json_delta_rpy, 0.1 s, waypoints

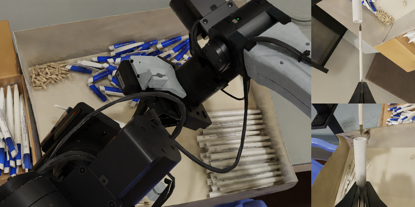R 303 -40 154, -29 80 -52, 95 18 -25, 8. L 303 36 257, 74 6 -67, -46 77 -44, 1. Camera 122 -28 856, 29 -6 -96, -20 -98 0

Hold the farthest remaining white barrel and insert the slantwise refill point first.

{"right": {"position": {"x": 0.0, "y": 0.0, "z": -4.1}, "rotation": {"roll": -0.6, "pitch": 0.2, "yaw": 0.0}, "grip": 0.00}, "left": {"position": {"x": 1.2, "y": -2.7, "z": 2.1}, "rotation": {"roll": -0.5, "pitch": -0.3, "yaw": 0.3}, "grip": 0.00}}
